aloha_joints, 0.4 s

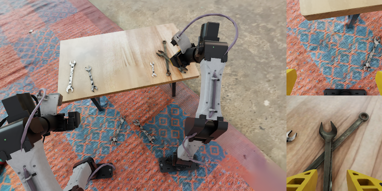R joints -13 104 124 -76 -33 -44, 425 -227 338, 59 43 -68, 64 -77 7, 33. L joints 21 61 91 -92 11 20, 187 258 309, 49 -1 -87, -3 -100 -1, 94. Camera -39 -49 876, 46 -2 -89, -9 -100 -2
[0.365, 1.067, 1.580, -1.605, 0.187, 0.348, 1.00, -0.231, 1.815, 2.168, -1.318, -0.575, -0.767, 0.36]

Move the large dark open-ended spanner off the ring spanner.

[0.365, 1.067, 1.580, -1.605, 0.187, 0.348, 1.00, -0.236, 1.814, 2.129, -1.320, -0.580, -0.768, 0.36]
